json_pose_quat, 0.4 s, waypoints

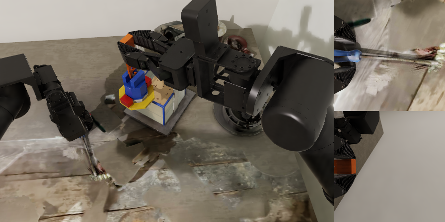R 523 194 379, 45 87 -22, 89 -46 0, 26. L 478 388 14, -2 -2 -100, -63 78 0, 43. Camera 150 59 777, 50 8 -86, 15 -99 0
{"right": {"position": [0.523, 0.194, 0.379], "rotation": [0.325, -0.666, -0.408, -0.533], "gripper": 0.026}, "left": {"position": [0.478, 0.388, 0.014], "rotation": [0.015, 0.335, -0.942, 0.008], "gripper": 0.043}}

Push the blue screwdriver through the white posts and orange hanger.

{"right": {"rotation": [0.325, -0.666, -0.409, -0.533], "gripper": 0.000}, "left": {"position": [0.477, 0.389, 0.014], "rotation": [0.015, 0.340, -0.940, 0.008], "gripper": 0.000}}
